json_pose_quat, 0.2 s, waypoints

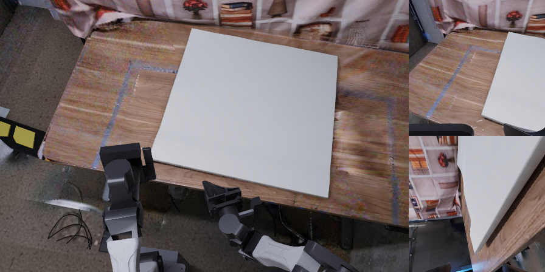R 260 114 96, 88 39 -29, -26 -13 -96, 73. L 273 321 255, 85 22 -48, 25 -97 0, 74. Camera -4 84 1139, 40 5 -92, 13 -99 0
{"right": {"position": [0.260, 0.114, 0.096], "rotation": [0.499, -0.675, 0.433, -0.329], "gripper": 0.073}, "left": {"position": [0.273, 0.321, 0.255], "rotation": [0.065, -0.854, -0.111, -0.504], "gripper": 0.074}}

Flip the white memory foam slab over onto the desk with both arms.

{"done": true}
